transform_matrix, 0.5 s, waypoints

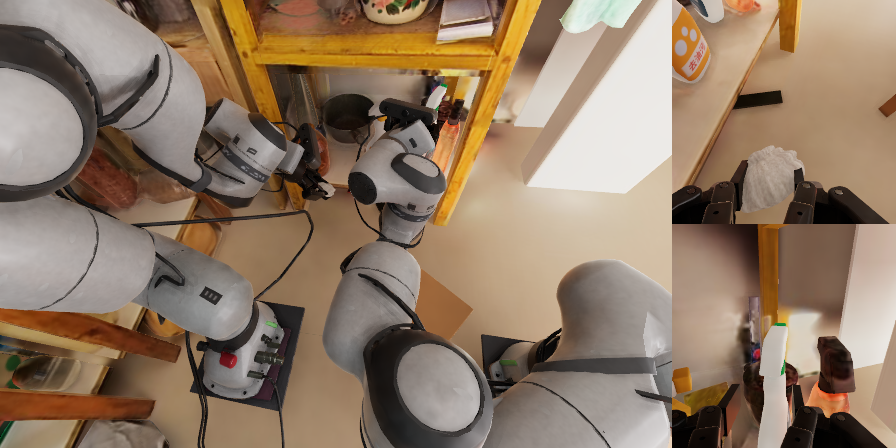R 546 -46 241, 91 -34 -26, -35 -94 0, 47. L 374 194 129, 17 -50 -85, -95 -32 1, 40. Camera -122 18 783, 50 16 -85, 17 -98 -9
right matrix: 0.242 -0.348 0.906 0.546 -0.087 -0.937 -0.337 -0.046 0.966 0.003 -0.258 0.241; gripper: 0.047
left matrix: 0.277 -0.946 0.168 0.374 -0.801 -0.324 -0.504 0.194 0.531 0.006 -0.847 0.129; gripper: 0.040

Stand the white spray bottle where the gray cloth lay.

right matrix: 0.241 -0.372 0.896 0.619 -0.094 -0.928 -0.360 -0.074 0.966 0.003 -0.258 0.244; gripper: 0.046
left matrix: 0.278 -0.946 0.168 0.373 -0.802 -0.324 -0.502 0.194 0.530 0.005 -0.848 0.129; gripper: 0.001
